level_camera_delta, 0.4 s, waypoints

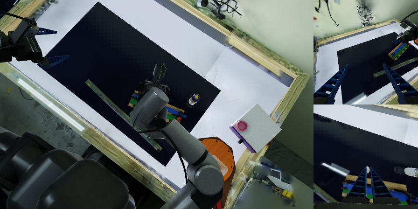R 30 834 257, 12 83 54, 97 1 -24, 10. L -324 666 353, 71 57 41, 49 1 -87, 101. Camera 927, 4 98 20, 100 -4 0

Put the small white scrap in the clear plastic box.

R562485419493507502490
